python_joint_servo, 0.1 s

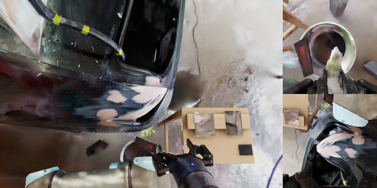R joints 99 -121 106 -104 -86 -7, 349 -92 1398, 46 15 -88, -30 95 0, 80. L joints 14 -15 123 -199 -90 -132, 228 -41 590, 0 0 -100, -84 54 0, 25. Camera 339 38 2003, 23 -3 -97, 12 -99 6
right.servo_j([1.730, -2.112, 1.853, -1.822, -1.508, -0.114])
right.gripper.move(0.080)
left.servo_j([0.252, -0.260, 2.145, -3.473, -1.568, -2.310])
left.gripper.move(0.025)

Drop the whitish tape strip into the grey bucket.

right.gripper.move(0.079)
left.servo_j([0.254, -0.253, 2.143, -3.473, -1.568, -2.310])
left.gripper.move(0.050)
